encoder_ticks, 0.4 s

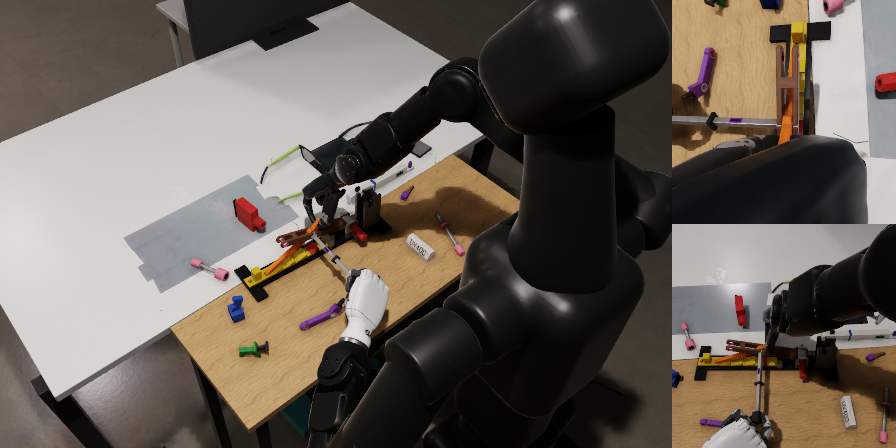R joints -113 -1 140 18 108 20 -15, 477 66 82, -18 45 -87, 98 5 -18, 9, tips -30 92 168, -32 128 175, -33 99 117, -52 101 114, -69 103 109. L joints 0 34 -37 -30 122 -4 10, 321 80 66, 88 -26 -40, -5 -88 47, 15, tips -7 92 172, -7 131 183, 6 98 122, 25 101 123, 44 103 122. Camera -267 552 1054, 55 -39 -74, -58 -81 0
767,2039,3645,2253,3280,2278,1881,9,-30,92,168,-32,128,175,-33,99,117,-52,101,114,-69,103,109,2050,2440,1630,1703,3438,2008,2167,15,-7,92,172,-7,131,183,6,98,122,25,101,123,44,103,122

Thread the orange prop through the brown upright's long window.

767,2039,3645,2253,3280,2278,1881,23,-31,89,169,-32,130,175,-33,99,117,-52,101,114,-69,103,109,2050,2436,1631,1705,3436,2008,2167,0,-7,92,172,-7,130,183,6,98,122,25,101,123,44,103,122
